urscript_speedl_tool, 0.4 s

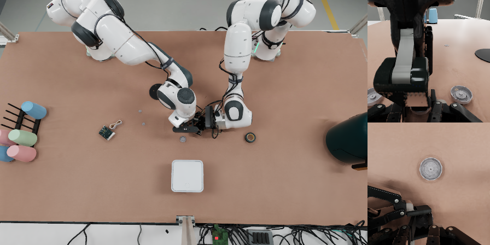R 3 1037 357, -1 100 0, -100 -1 2, 23. L 1 1046 357, -94 34 3, 3 0 100, 35. Camera 1061, -1 94 33, 100 1 0

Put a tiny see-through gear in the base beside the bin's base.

speedl(in_tool([-0.002, 0.035, -0.034, 0.00, 0.00, -0.01]), a=5) # right
rq_move(189) # right
speedl(in_tool([0.000, 0.000, 0.000, 0.00, 0.00, 0.00]), a=5) # left
rq_move(254) # left
